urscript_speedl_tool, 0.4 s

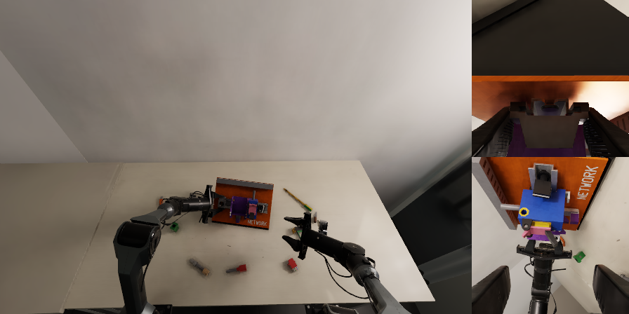R 208 742 319, -70 43 57, -9 74 -67, 68. L -54 837 474, 76 54 37, 10 -65 75, 58. Camera 926, 2 74 67, 100 -2 0

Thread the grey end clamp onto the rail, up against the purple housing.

speedl(in_tool([0.000, 0.000, 0.000, 0.00, 0.00, 0.00]), a=5) # right
rq_move(79) # right
speedl(in_tool([-0.026, 0.000, 0.024, 0.00, -0.01, -0.02]), a=5) # left
rq_move(113) # left
